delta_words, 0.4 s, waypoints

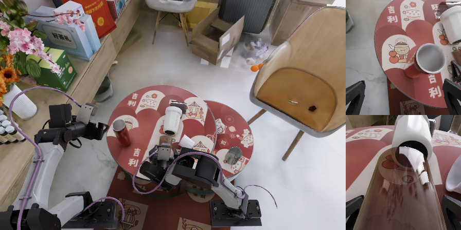R -23 951 413, 9 29 95, 100 -1 -9, 88. L -305 744 426, 31 73 61, 93 -11 -34, 89. Camera 975, 1 84 54, 100 -2 0

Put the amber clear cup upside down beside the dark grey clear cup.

R left 2 up 1 tipleft 1 open 1 L left 1 away 1 tipaway 0 open 1
